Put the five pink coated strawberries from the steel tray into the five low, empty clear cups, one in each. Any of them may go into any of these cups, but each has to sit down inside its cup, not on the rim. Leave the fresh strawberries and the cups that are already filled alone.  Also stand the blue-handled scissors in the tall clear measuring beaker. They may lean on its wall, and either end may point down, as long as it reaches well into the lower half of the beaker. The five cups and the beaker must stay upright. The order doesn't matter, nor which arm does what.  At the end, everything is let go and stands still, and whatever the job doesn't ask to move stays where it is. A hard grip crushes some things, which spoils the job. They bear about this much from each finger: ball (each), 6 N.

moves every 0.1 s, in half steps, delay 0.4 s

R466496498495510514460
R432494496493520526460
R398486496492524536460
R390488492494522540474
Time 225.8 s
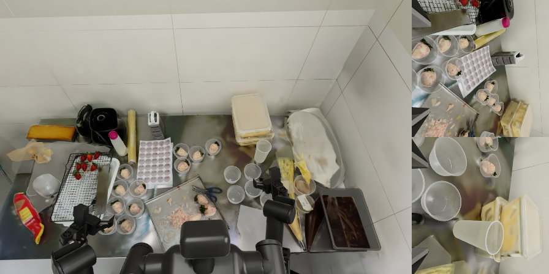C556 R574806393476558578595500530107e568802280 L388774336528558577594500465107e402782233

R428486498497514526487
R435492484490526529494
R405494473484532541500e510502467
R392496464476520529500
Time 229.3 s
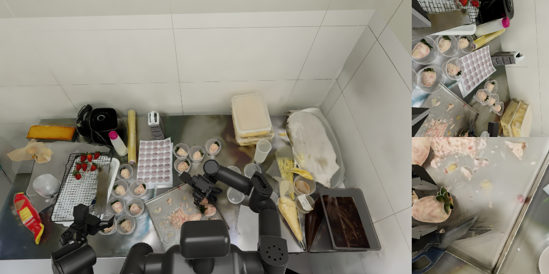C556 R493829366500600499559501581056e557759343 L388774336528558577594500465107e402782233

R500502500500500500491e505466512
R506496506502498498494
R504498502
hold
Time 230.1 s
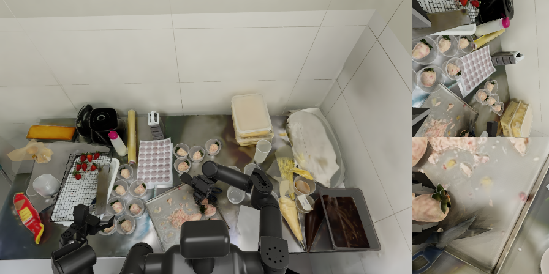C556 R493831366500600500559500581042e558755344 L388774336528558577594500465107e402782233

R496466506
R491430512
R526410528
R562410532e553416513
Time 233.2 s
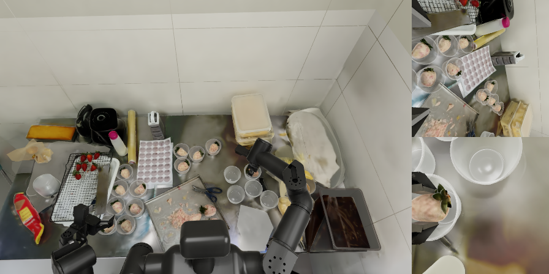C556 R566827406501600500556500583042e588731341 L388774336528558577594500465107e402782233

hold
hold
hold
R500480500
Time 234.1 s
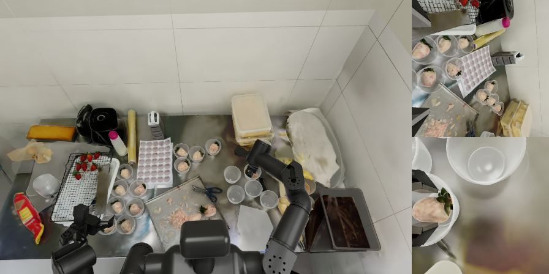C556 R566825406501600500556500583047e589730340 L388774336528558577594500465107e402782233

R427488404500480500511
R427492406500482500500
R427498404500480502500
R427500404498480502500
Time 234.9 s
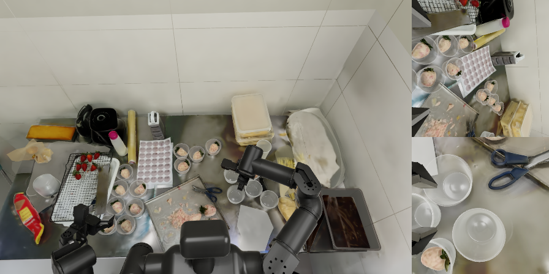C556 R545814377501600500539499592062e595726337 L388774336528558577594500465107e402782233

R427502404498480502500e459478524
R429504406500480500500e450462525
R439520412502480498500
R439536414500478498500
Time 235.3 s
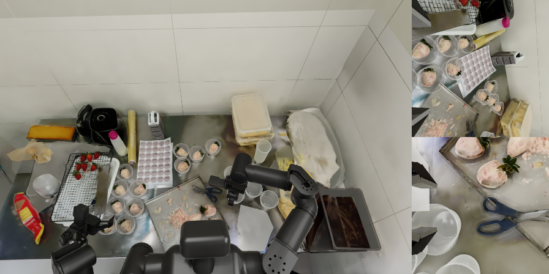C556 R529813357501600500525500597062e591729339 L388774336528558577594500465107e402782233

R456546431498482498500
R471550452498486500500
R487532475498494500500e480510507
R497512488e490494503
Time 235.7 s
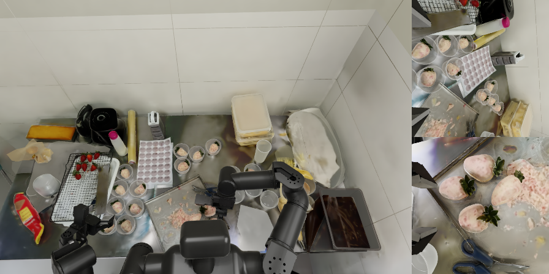C556 R515817339500600501512499599062e581728344 L388774336528558577594500465107e402782233

hold
hold
hold
hold
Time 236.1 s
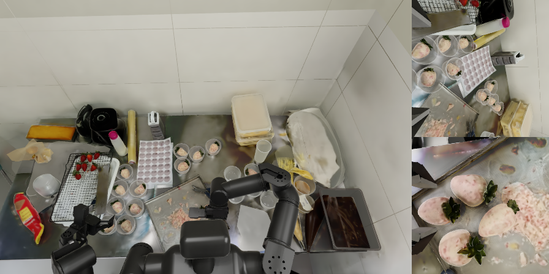C556 R511823333500600500506500600062e575731346 L388774336528558577594500465107e402782233

R502514504
R502528508500498500500
R502534502
R502532498
R502528496
R500524498
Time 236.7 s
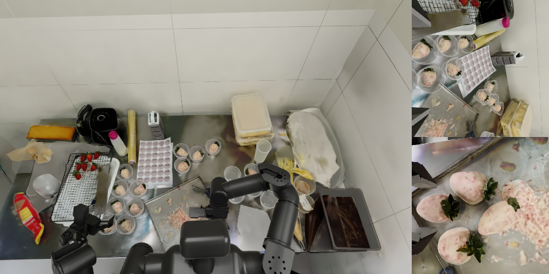C556 R511826335500600501505499600062e574732346 L388774336528558577594500465107e402782233

R500512498498500500492
R500504498500500500492e496492502
R500502500500500500487e496488502
R502500498500500500491
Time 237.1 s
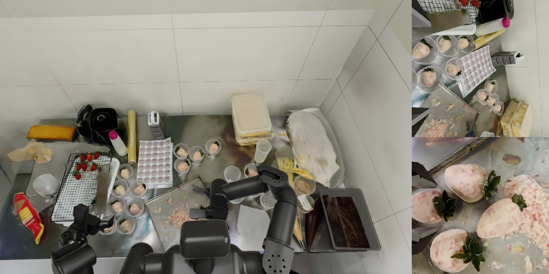C556 R511831335500600501504499600062e574735346 L388774336528558577594500465107e402782233

R502500500500500500494
hold
hold
hold
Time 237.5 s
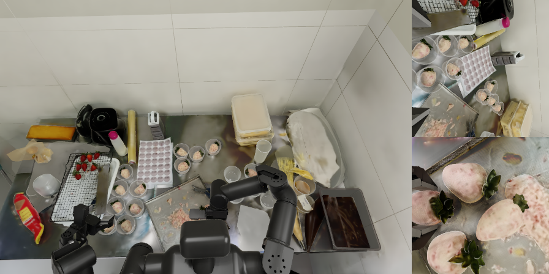C556 R511832334500600500504500600050e573734346 L388774336528558577594500465107e402782233

R500464500
R500430500
R527412522504504500500
R558410533504508500500
R588438545502512500500
R603468548502512502500
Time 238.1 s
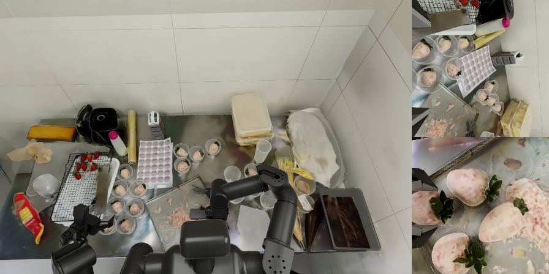C556 R511825333500600499505501600049e577731345 L388774336528558577594500465107e402782233

R614488547502514502500
R614496543500516500500e596490427
R614500543500516500500e584484425
R616498545502514500500
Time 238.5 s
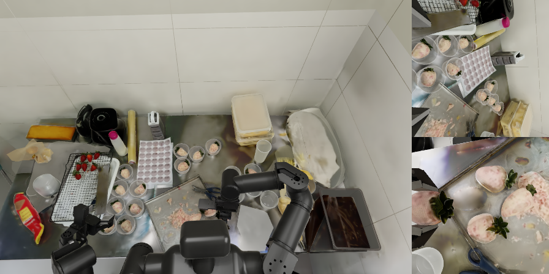C556 R528813342501600500512500599049e591722338 L388774336528558577594500465107e402782233

R616498541500514500500
R614498541500514500500
R614504543500514500500
R614510543500514500500
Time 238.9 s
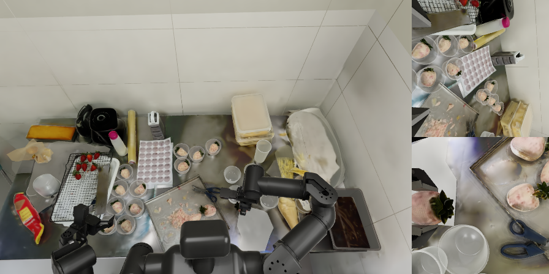C556 R553812352500600500522500598049e610722323 L388774336528558577594500465107e402782233

R594516535500514500500
R575518526500512500500
R537510514
R512502503
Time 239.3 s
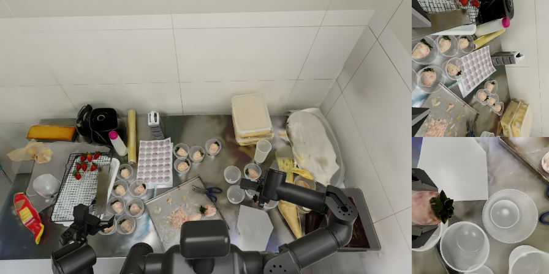C556 R576813361500600500531500595049e620722310 L388774336528558577594500465107e402782233

hold
hold
hold
hold
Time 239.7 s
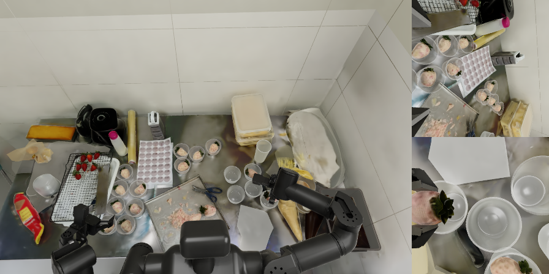C556 R586815364501600500536500593049e622723305 L388774336528558577594500465107e402782233

R498526500
R498552498
R500562494
R500560496
R500546498
R500534498
R500516502500500500507
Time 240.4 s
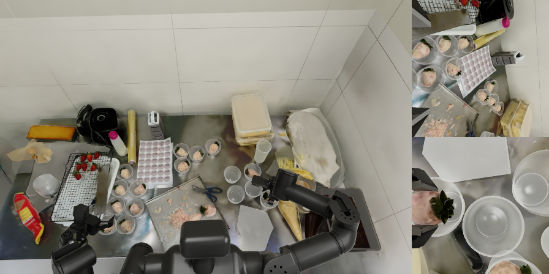C556 R585823364500600501536499593049e621725307 L388774336528558577594500465107e402782233

R498504500500500500507
R498498502500500500505
hold
hold
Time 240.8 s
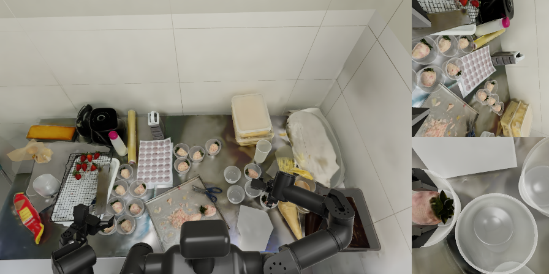C556 R586830364500600500536500593050e620727309 L388774336528558577594500465107e402782233

hold
hold
hold
hold
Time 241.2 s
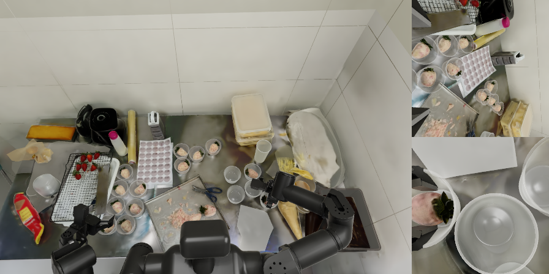C556 R585830364500600500536500593054e621726309 L388774336528558577594500465107e402782233

R500478500
R500456500
R492430500
R482416495
R437438480504502500516
R398468462504504502516
R381490451500500502512e466520560
R382498453
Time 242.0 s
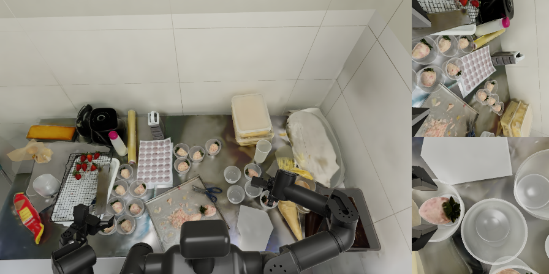C556 R584818363501600499536501593054e620724309 L388774336528558577594500465107e402782233

R379502451500500500500
R382502453500502500500
R379502451498504500500
R379502449498504500500e422482572
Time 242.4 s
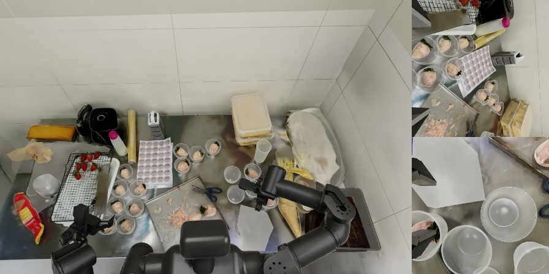C556 R562814353500600500539500592069e615724317 L388774336528558577594500465107e402782233

R389504452500504498500
R391502452
R389504450500502498500
R387504449
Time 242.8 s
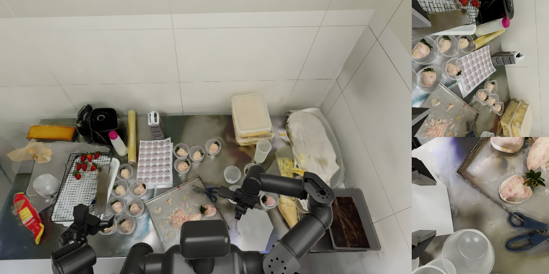C556 R536814343499600500542501591070e601726332 L388774336528558577594500465107e402782233

R393526452500502500500
R398548454500504500500
R428560462
R453562473498502500500
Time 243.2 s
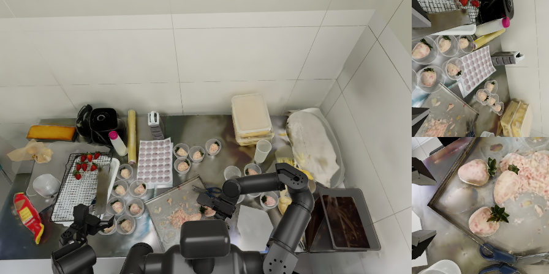C556 R512814333500600500545500589070e582725343 L388774336528558577594500465107e402782233

R481538489e482546501
R496514494e498526498
hold
hold
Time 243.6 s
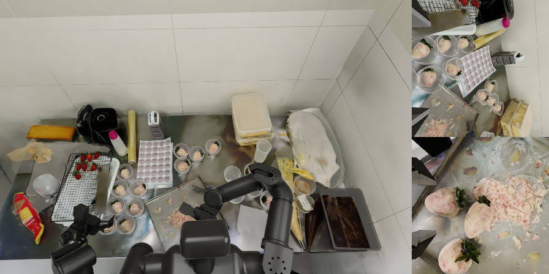C556 R496824326500600500547500588070e567731348 L388774336528558577594500465107e402782233

hold
R502510502500504500500
R500518500
R502524498
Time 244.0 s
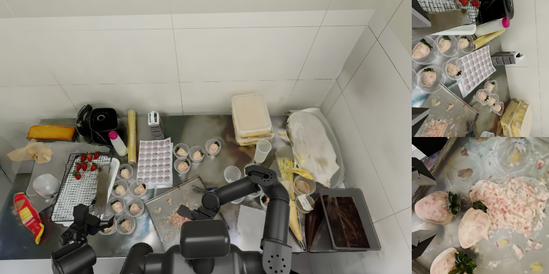C556 R495826325500600500547500588070e565736348 L388774336528558577594500465107e402782233

R502526498
R500524496
R500522496e502532494
R500512498500500500491e504528494
R500504496500502500491
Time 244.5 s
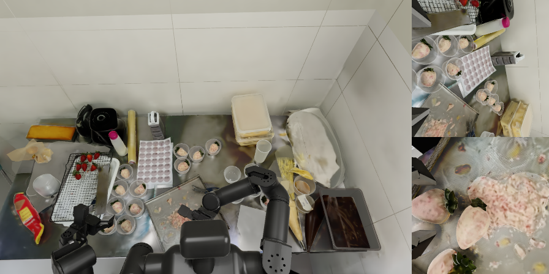C556 R496830326500600500548500588070e565738348 L388774336528558577594500465107e402782233

R498500500500502500487
R498500498500500500491
R500500500500500500494
hold
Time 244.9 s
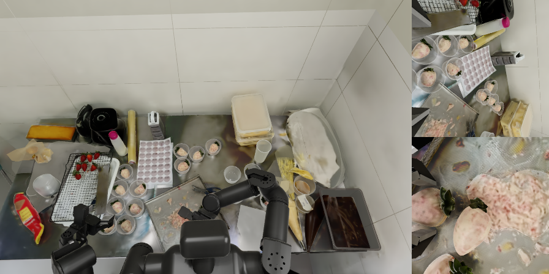C556 R496832326500600501549499587064e565742347 L388774336528558577594500465107e402782233

hold
hold
R500468500
R500434500
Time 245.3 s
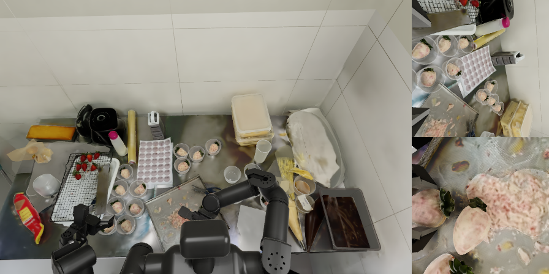C556 R496832325500600500549500587057e566740347 L388774336528558577594500465107e402782233

R521412523502496502500
R544408543502492500500
R568436566502492500500
R584466577504490502500e580478475
R595488582502490500500e582500471
R594496576500490500500
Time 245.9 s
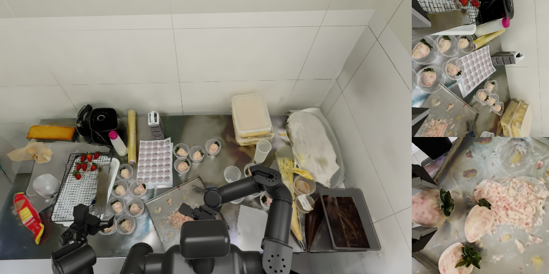C556 R500817328501600499546501589057e572734346 L388774336528558577594500465107e402782233

R594498576500492500500
R592498575500492500500
R592498575500492502500
R592498571500492502500e556504461
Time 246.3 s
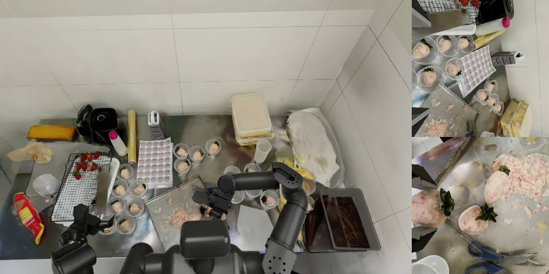C556 R519813344501600500537500593057e586730341 L388774336528558577594500465107e402782233

R592496571500490502500e558458459
R602494578500486500500e555434457
R617498585500484498500e553434453
R629502588500484498500e547446453
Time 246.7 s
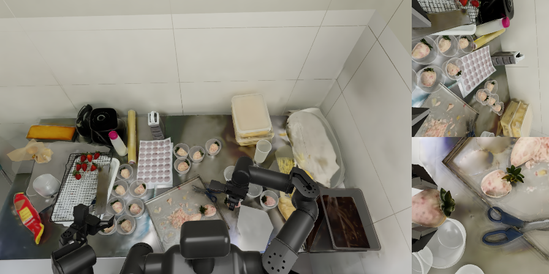C556 R538814359500600500531500595057e598732335 L388774336528558577594500465107e402782233

R612510569500486496500e534470464
R584514545500494496500
R533510520
R516502507
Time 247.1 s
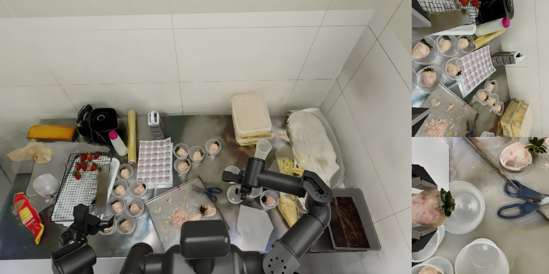C556 R555814375498600500521500598057e606726328 L388774336528558577594500465107e402782233

hold
hold
hold
hold
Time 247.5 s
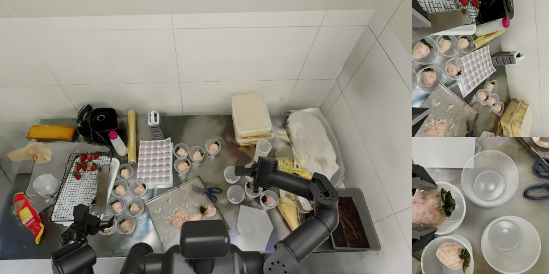C556 R565816380500600500518500598057e609723325 L388774336528558577594500465107e402782233

R502522500
R502546500
R500558496
R500554496
R500542496
R498532496
R498516498498500500507
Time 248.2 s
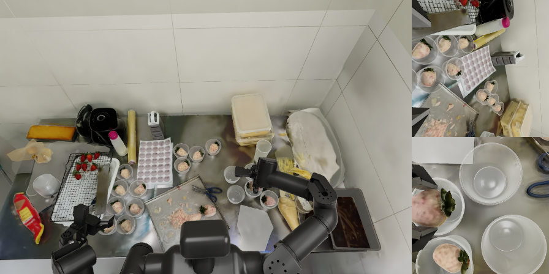C556 R566823381500600501519499598057e609726325 L388774336528558577594500465107e402782233

R498504500498500500507
R498500500500500500505
hold
hold
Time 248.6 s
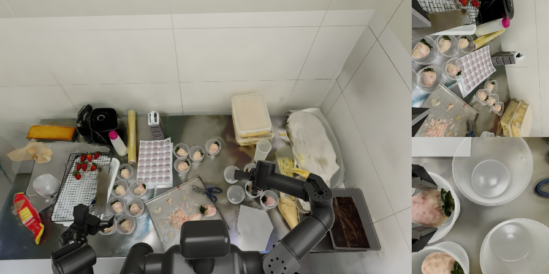C556 R566829380500600500519500598058e608729326 L388774336528558577594500465107e402782233

hold
hold
R500480500
R500460500
